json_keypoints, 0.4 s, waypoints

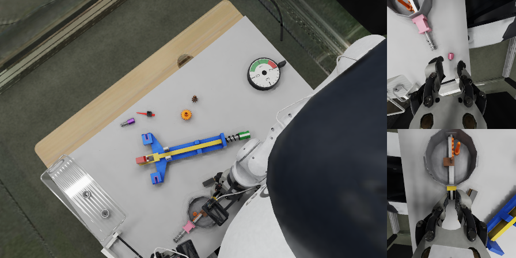R 144 21 18, -3 46 -89, 99 11 3, 16. L 84 249 49, -7 -32 -94, -98 21 0, 31. Camera 189 84 1082, 14 -12 -98, -63 -78 0
{"right": {"points": [147.4, -33.9, 124.6, 126.5, 19.3, 17.6, 161.8, 23.3, 18.7]}, "left": {"points": [92.1, 287.3, 162.7, 59.4, 253.9, 49.3, 109.1, 243.3, 49.4]}}

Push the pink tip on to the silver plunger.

{"right": {"points": [147.3, -33.7, 124.7, 133.7, 20.1, 17.9, 154.3, 22.5, 18.5]}, "left": {"points": [93.8, 282.9, 149.1, 58.6, 253.1, 35.3, 107.9, 238.8, 35.4]}}
